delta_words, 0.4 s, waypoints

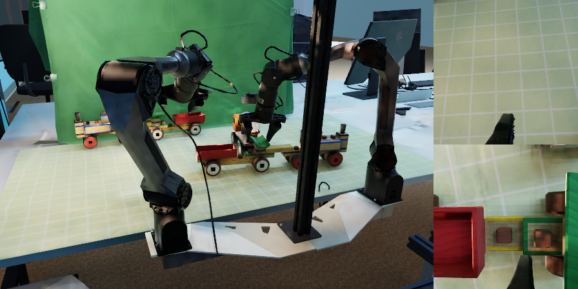R 132 382 1053, -11 96 27, 98 6 18, 64. L -115 262 986, -30 67 68, 95 13 29, 72. Camera 499, 0 36 93, 100 0 0

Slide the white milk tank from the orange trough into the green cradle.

R up 44 away 17 tipaway 2 cw 1 open 8 L right 0 tipaway 0 open 1
